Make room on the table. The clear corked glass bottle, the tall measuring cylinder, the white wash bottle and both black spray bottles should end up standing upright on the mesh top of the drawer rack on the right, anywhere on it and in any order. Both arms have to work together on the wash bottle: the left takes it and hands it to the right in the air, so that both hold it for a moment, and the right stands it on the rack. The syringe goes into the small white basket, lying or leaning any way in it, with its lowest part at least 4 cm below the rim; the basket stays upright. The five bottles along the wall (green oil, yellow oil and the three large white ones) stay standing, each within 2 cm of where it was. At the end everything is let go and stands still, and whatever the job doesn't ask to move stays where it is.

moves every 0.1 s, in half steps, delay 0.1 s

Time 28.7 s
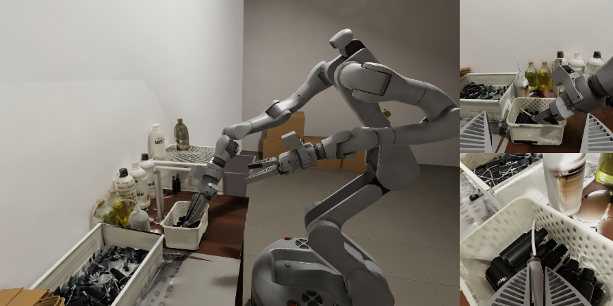C520 R459659491456576451442518579016e564574576 L515604485407536510511503599119e677551466

R500502500500498500518
R498500501503500501512
hold
hold
hold
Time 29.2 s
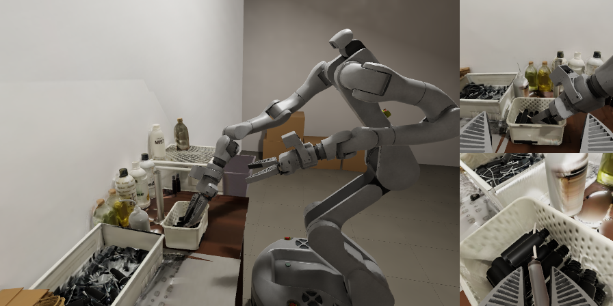C520 R459659491456576451441517579032e564574576 L515604485407536510511503599119e677551466

hold
R503488505
R506476506
R509454509
R516440512
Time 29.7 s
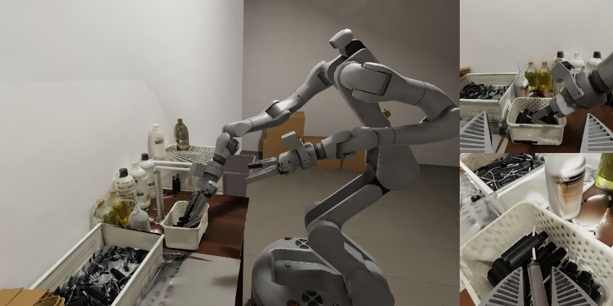C520 R459654492456576452441516579032e563574578 L515604485407536510511503599119e677551466

R517432514497500499520
R517434514499500498520
R512450509499500498522
R509464504499500498513
R505484502499500498507
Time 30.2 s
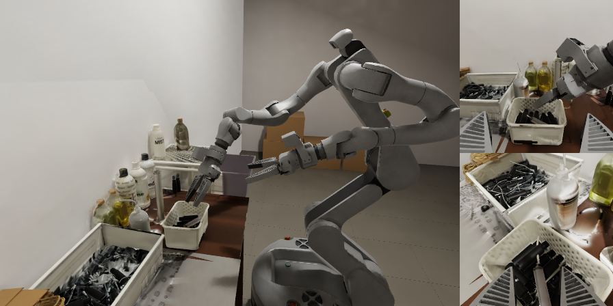C520 R462639495456576452441516579062e563576583 L515604485407536510511503599119e677551466

R504496500
hold
R504498498
R503498496
R503498496
hold
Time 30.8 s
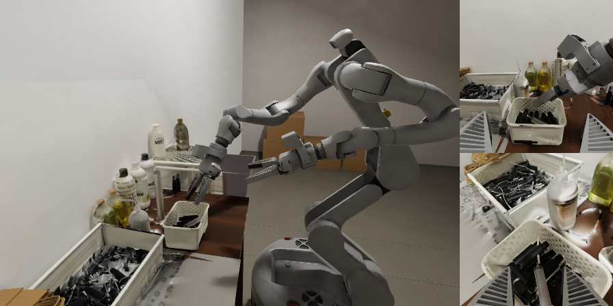C520 R462639495457576452441517579062e563576583 L515604485407536510511503599119e677551466

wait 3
R493502504499504503500e505506502
R473508517499508510500e514516508
R447512533499516519500e526528518
R433516552498522526500e537540526
R430512563498524533500e547548532
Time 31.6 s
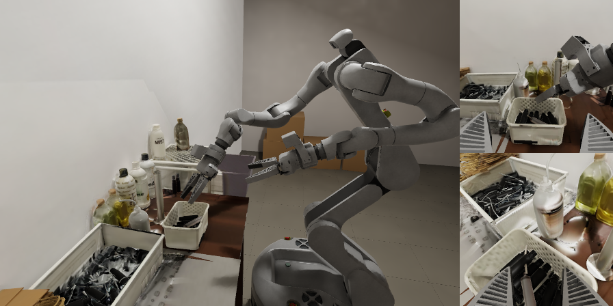C520 R452639500444569455448512584062e567581586 L515604485407536510511503599119e677551466

R438506570497526536500e556552536
R454494570495526537500e561550537
R471484568495522537500e563546536
R489478560496518534500e564540534
R503478548496514530500e556532529
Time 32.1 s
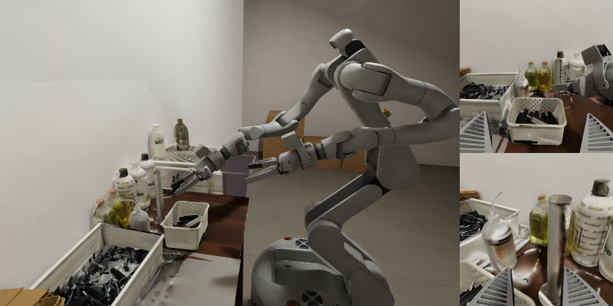C520 R440635517417545468464501593062e580591594 L515604485407536510511503599119e677551466

R511480533494510522500e545524524
R510488519496506514500e528514514
R507496508499502507500e513506507
R504500500
hold
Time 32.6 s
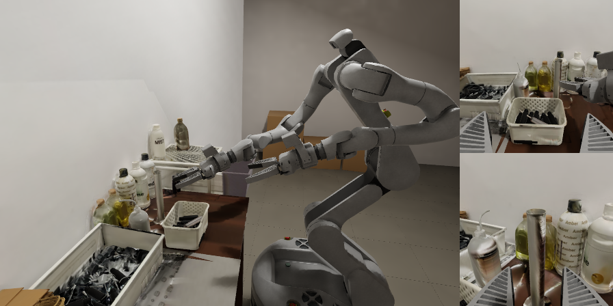C520 R442632522411535471469501595062e587595598 L515604485407536510511503599119e677551466

hold
hold
hold
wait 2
R483504493
R465510490
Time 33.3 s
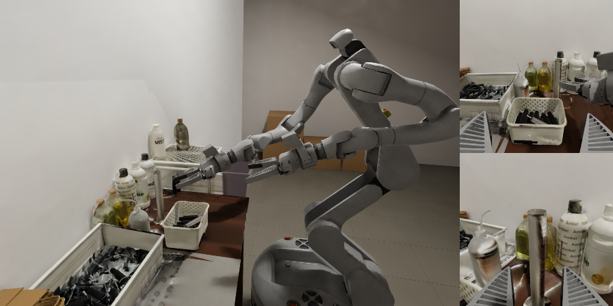C520 R441633522411535471469500595062e585594596 L515604485407536510511503599119e677551466

R445512482
R436512478
R435510476
R437508475
R446504477
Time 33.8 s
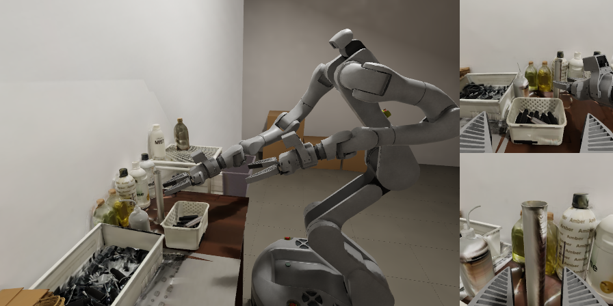C520 R428639518411535471469500595062e577588585 L515604485407536510511503599119e677551466

R455500479
R467496486
R476494490
R485492494500500500462
R492490498500500500462
